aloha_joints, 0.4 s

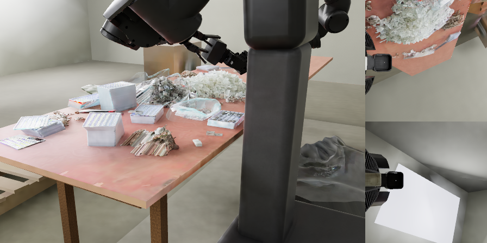R joints 26 -24 14 -108 -82 21 54, 301 -62 295, 54 72 44, 45 21 -87, 17. L joints -13 46 -33 -118 99 43 -8, 318 -40 309, 11 -98 -17, -44 -21 87, 32. Camera -284 979 391, 47 -82 -31, -87 -50 0
[-0.219, 0.796, -0.582, -2.067, 1.728, 0.753, -0.137, 0.34, 0.451, -0.424, 0.237, -1.881, -1.432, 0.361, 0.937, 0.18]

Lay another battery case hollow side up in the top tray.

[-0.238, 0.838, -0.565, -2.061, 1.711, 0.788, -0.199, 0.36, 0.465, -0.462, 0.210, -1.884, -1.440, 0.366, 0.935, 0.12]
